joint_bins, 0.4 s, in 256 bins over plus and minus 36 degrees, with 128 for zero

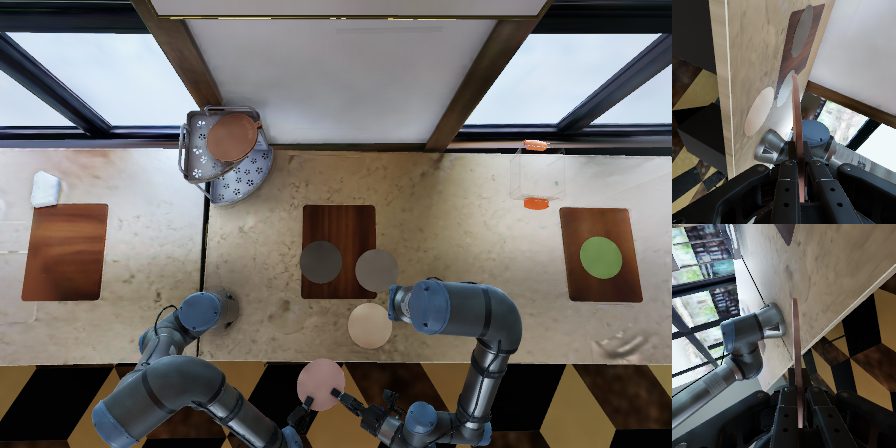R joints -275 -92 -127 -95 34 -116, -256 -20 168, 46 79 -40, -43 -20 -88, 6. L joints 127 -112 -108 -102 153 102, -280 61 157, 82 -50 -28, 43 20 88, 6. Camera -3 -3 1485, 21 -2 -98, -1 -100 2

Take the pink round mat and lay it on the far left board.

131 130 130 120 129 133 204 127 129 130 124 127 127 1
